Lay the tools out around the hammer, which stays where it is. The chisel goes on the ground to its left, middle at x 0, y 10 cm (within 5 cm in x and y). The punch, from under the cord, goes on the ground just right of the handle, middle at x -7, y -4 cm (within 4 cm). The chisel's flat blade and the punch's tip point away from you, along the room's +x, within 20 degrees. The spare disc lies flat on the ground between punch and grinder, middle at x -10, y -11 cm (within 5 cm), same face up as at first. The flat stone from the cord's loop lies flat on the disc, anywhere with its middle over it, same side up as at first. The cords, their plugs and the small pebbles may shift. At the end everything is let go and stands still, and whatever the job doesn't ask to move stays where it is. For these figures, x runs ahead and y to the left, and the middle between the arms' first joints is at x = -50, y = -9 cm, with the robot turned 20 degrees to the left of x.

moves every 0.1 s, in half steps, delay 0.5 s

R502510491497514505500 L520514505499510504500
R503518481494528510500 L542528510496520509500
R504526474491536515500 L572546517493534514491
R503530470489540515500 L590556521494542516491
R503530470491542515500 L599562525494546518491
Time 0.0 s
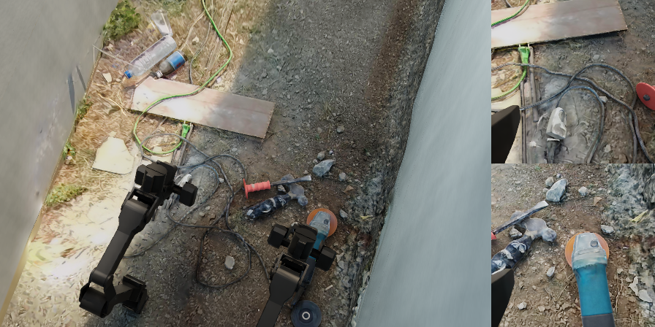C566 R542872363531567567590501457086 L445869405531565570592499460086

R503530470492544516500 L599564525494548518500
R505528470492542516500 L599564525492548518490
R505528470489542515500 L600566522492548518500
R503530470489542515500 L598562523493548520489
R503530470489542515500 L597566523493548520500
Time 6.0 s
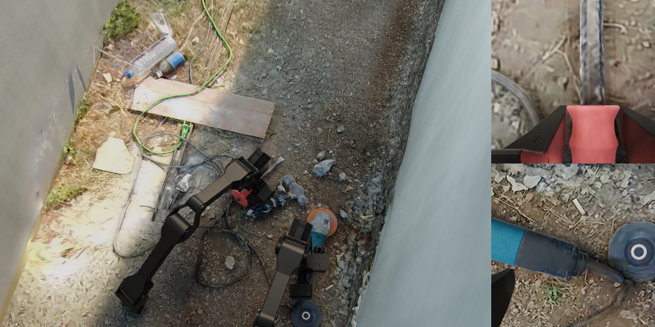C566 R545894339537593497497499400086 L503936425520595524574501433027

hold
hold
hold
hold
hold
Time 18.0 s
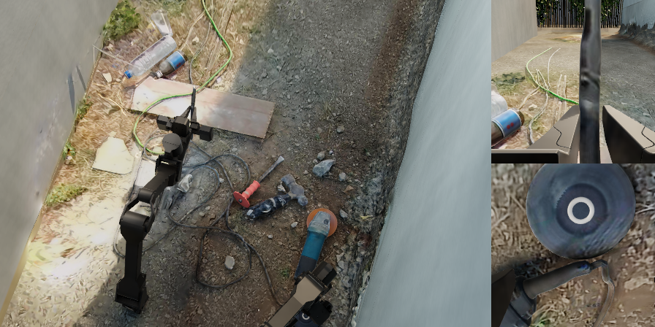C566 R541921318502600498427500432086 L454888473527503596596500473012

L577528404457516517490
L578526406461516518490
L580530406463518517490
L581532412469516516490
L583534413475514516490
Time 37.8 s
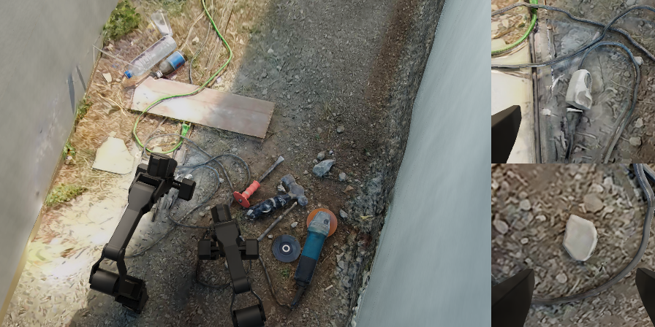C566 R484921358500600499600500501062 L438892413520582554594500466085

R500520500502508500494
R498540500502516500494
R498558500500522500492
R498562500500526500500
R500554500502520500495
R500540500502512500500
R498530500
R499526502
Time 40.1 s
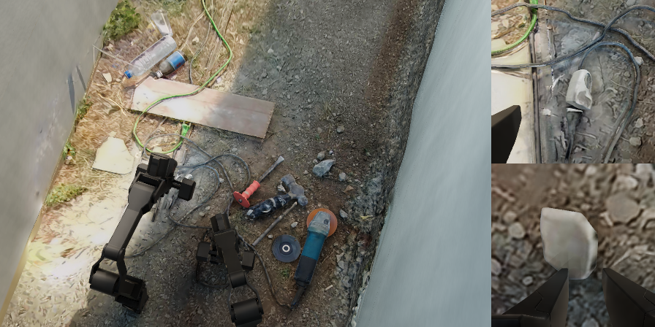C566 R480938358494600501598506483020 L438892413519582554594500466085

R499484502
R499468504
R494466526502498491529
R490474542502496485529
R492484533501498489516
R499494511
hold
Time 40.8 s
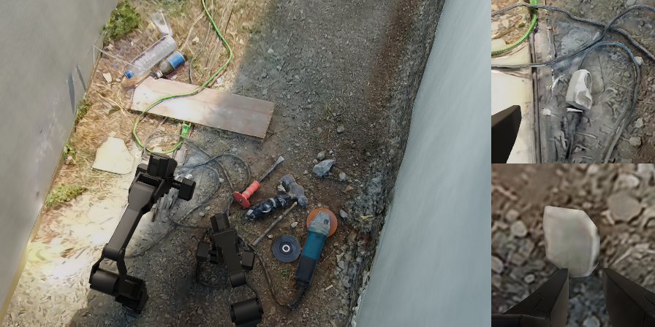C566 R480936358494600500598506483020 L438892413519582554594500466085

hold
hold
hold
hold
hold
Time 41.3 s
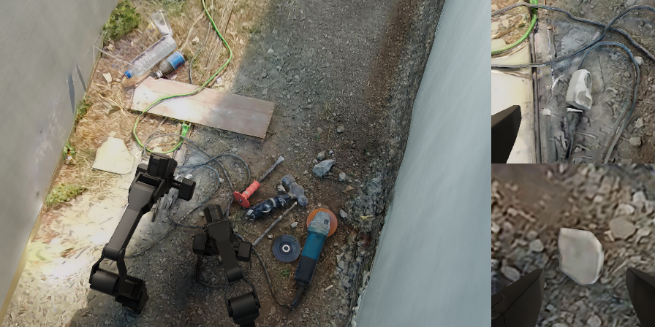C566 R479933363501600499599499484050 L438892413519582554594500466085

R499512502502496500500
R499524504502492500500
R499530502502494500500
R500528500
R498526500
R498526500
R500518500
R500506500
R500500500500500500470
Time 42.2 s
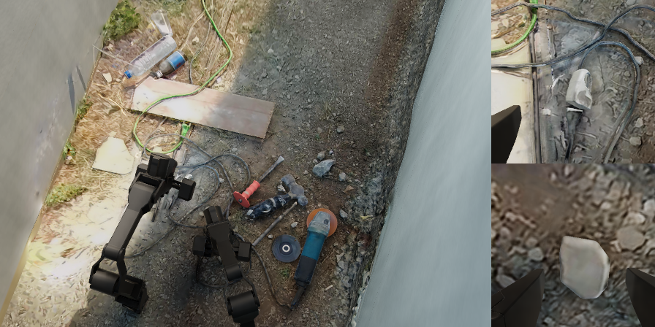C566 R478938363500600501599500488050 L438892413519582554594500466085

R500500500500500500470
R500500500500500500484
R500500500500500500491
R500500500500500500491
R500500500500500498491
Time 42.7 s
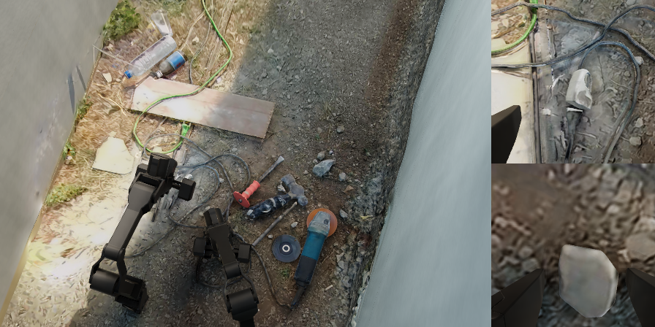C566 R478941363500600501599500488035 L438892413519582554594500466085

hold
hold
hold
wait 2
R500474500
R500450498
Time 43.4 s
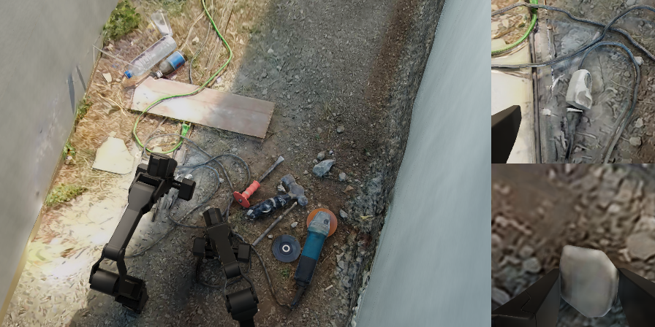C566 R478941363501600501599499488030 L438892413519582554594500466085

R511430501
R521426503
R556446511
R588470513
R606492513
R609496514
R609498514
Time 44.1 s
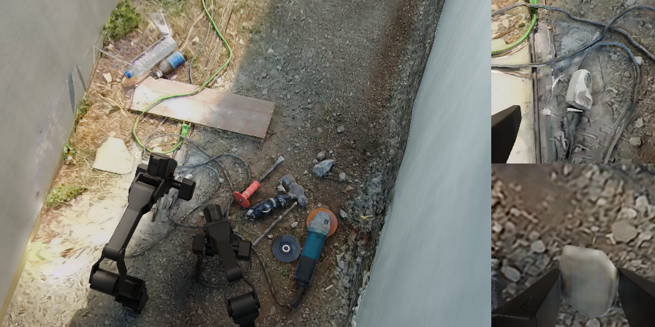C566 R480929364501600501599499487030 L438892413519582554594500466085

R609498516
R607498515
R609500514500500498490
R596510513
R583520512
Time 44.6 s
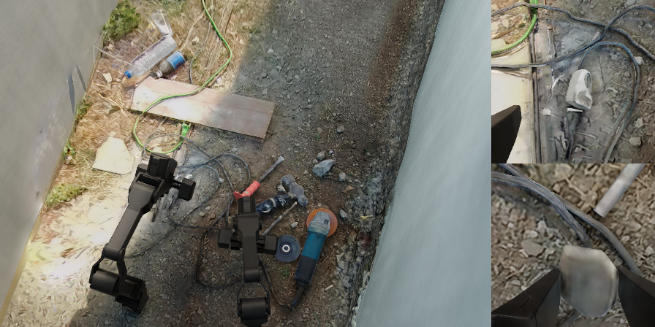C566 R504925367500600501599500487030 L438892413519582554594500466085

R549540508
R524554504
R506550500
R502540500
R500528500
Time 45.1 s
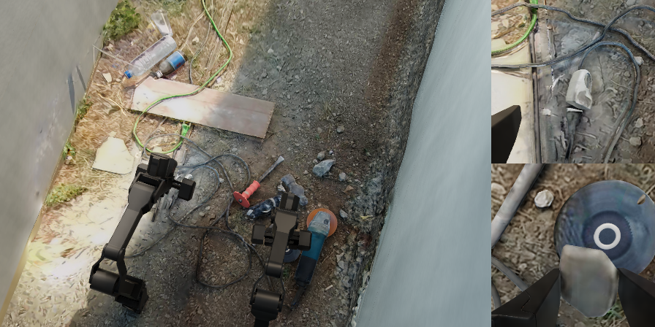C566 R529927371500600501599500488030 L438892413519582554594500466085

R500522500
R500512500
R500504500
R500502498498500500519
R500502500498500500519
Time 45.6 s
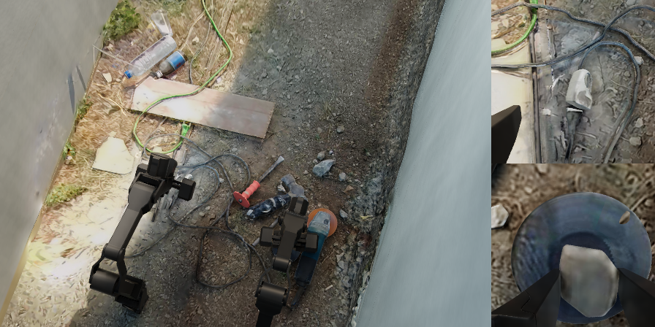C566 R532938371500600501599500487030 L438892413519582554594500466085

R500500500500500500514
hold
hold
hold
hold
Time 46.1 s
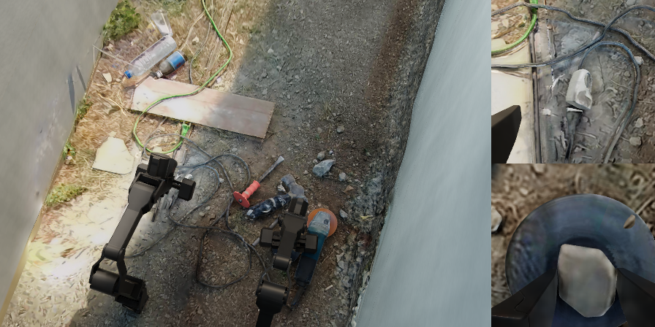C566 R532939371500600500599500488051 L438892413519582554594500466085

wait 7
R500476500
R500452498
R500428492
R497420480
R493424454504500499510
R491432432508500498510
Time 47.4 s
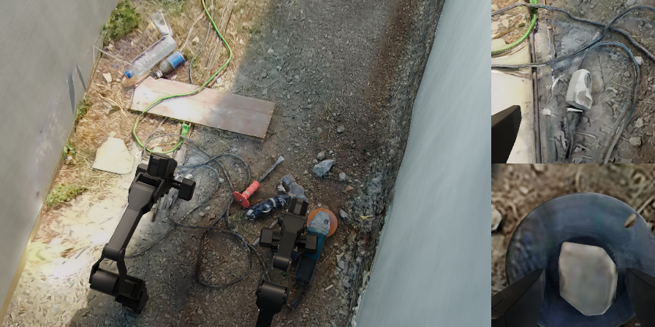C566 R532938371500600501599500488049 L438892413519582554594500466085

R488450412509498496516
R486460404509498496508
R487466400509500496516
R488464402510500498509
R490472418508500498512
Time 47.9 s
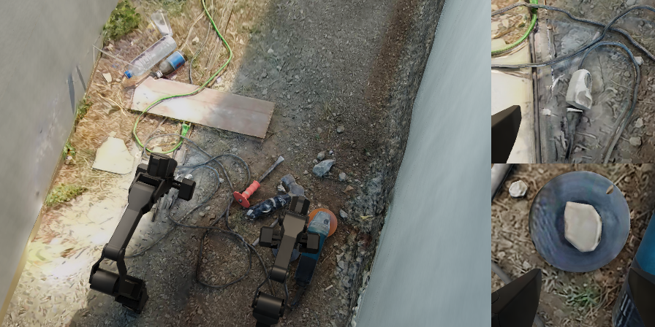C566 R531919363501600503599500487061 L438892413519582554594500466085

R492478434506500499500
R496490466
R497498488
hold
hold
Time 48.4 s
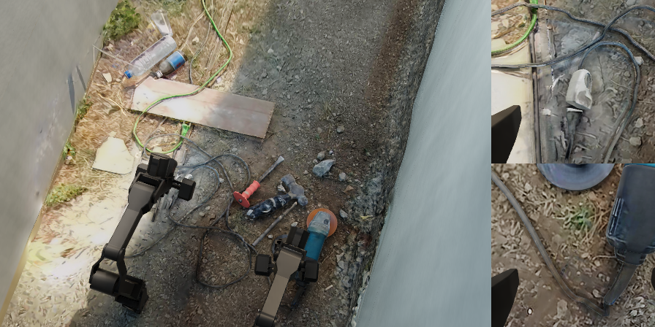C566 R528909340504599512599498488082 L438892413519582554594500466085

hold
hold
hold
hold
hold
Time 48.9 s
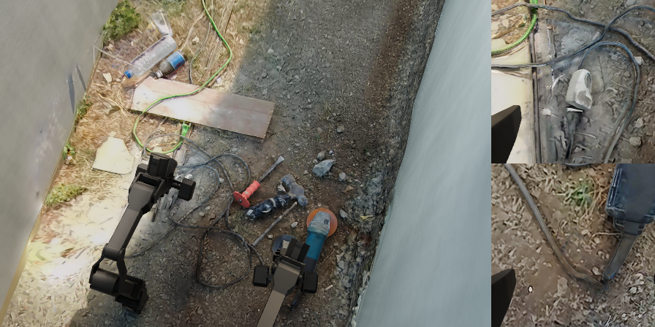C566 R527908336504599514599498487085 L438892413519582554594500466085

hold
hold
hold
hold
hold
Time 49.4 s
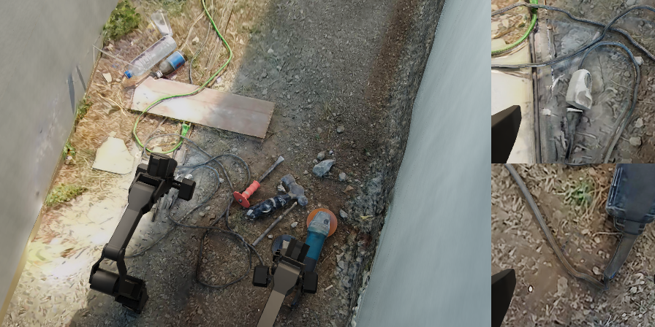C566 R527908336504599514599498488085 L438892413519582554594500466085

hold
hold
hold
hold
hold
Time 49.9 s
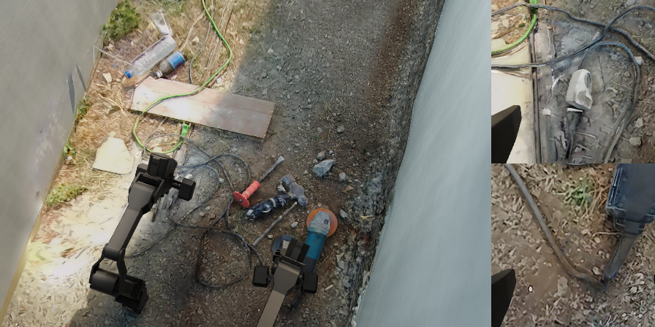C566 R527908336504599514599498488085 L438892413519582554594500466085

done
